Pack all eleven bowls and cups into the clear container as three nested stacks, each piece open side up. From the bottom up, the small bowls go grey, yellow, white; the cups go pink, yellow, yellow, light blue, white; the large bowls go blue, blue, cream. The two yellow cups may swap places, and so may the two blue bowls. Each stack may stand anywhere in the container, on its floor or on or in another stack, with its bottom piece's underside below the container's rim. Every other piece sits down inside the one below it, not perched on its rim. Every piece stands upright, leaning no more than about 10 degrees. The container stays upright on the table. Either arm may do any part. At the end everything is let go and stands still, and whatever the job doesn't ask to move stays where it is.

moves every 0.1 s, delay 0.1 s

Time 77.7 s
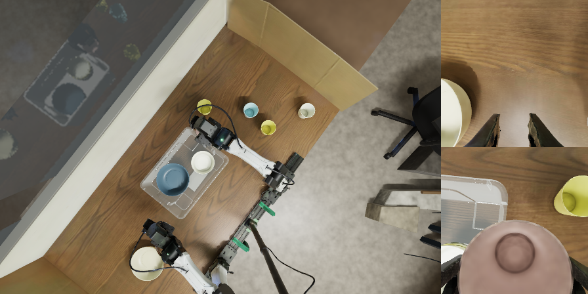C586 R478804291462590522556503583077 L423818172447584504547525585025

R487475474504498503490 L490510460501492499500
R487475474504498503490 L491512460501492499500
R486477475504499503490 L491513461501493499500
R493482484503500503490 L497510474501497499500
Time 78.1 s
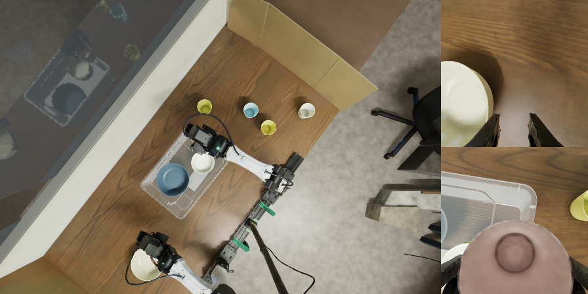C586 R472801282460589521551502586077 L417820159446584497535526590025

R494486485503501502490 L499513478501498499500
R495489486502501501490 L499515480501498499500
R494489486502501501490 L500517478501497498500
R495490489502500502490 L502514483
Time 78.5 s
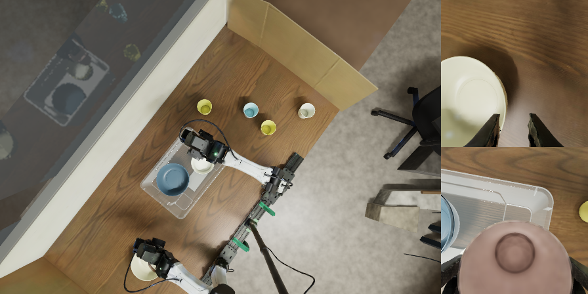C586 R469799277459589521549502587077 L414823153446584495530526592025

R497496492 L504516489
R498500495 L505519493501501498500
R498501495 L506521493
R499503494 L507521493500500497500
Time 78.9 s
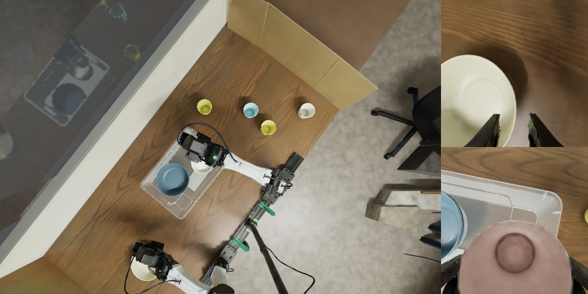C586 R467798275457588521548503588077 L413825150445583494528526592025

R501505495502501499490 L507520494500500496500
R501507495 L507521494500500496500
R502508494 L506521493500500496500
R502507495 L507519493500500497500
